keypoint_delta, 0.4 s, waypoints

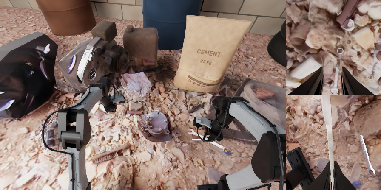R 297 697 287, -33 92 -22, 34 33 88, 5. L -206 746 512, 13 97 18, 46 10 -88, 31. Camera 850, -2 77 64, 100 2 0

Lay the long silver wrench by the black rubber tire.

R476601512576479430563484419 L488528505460501456475512453
